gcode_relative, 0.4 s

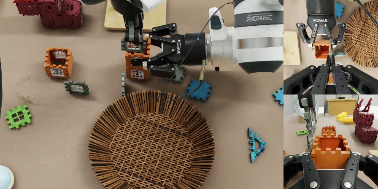R 568 38 78, 3 98 -17, 100 -3 -1, 55. L 539 32 166, 2 -9 -100, -100 1 -2, 6. Camera -7 2 867, 50 2 -86, 4 -100 0

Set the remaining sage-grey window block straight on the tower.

T1 G91 G1 X0.0 Y0.0 Z0.0 A0.0 B0.0 C0.0 S16.3
T2 G91 G1 X-0.4 Y0.4 Z-0.6 A0.1 B0.4 C0.1 S0.0
